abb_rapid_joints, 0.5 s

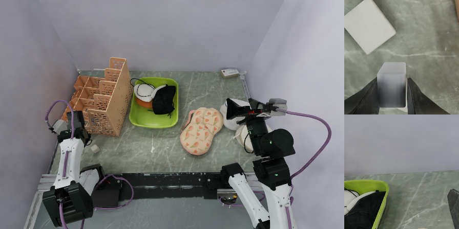R joints 14 23 55 -21 6 10, 191 -270 430, 97 13 20, 18 -96 -20, 90. L joints 15 51 35 -48 -25 -47, 169 403 102, 27 52 -81, 92 -38 6, 22. Camera -188 1 957, 52 -4 -85, -2 -100 4
T_ROB_R: MoveAbsJ [14.2,22.9,55.3,-21.4,5.5,10.4], vmax, fine, tool0;
T_ROB_R: g_MoveTo 90.0;
T_ROB_L: MoveAbsJ [14.9,50.9,35.1,-48.0,-25.4,-47.1], vmax, fine, tool0;
T_ROB_L: g_MoveTo 22.0;

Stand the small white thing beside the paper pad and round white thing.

T_ROB_L: MoveAbsJ [13.9,53.0,26.3,-38.5,-29.1,-49.9], vmax, fine, tool0;
T_ROB_L: g_MoveTo 0.0;
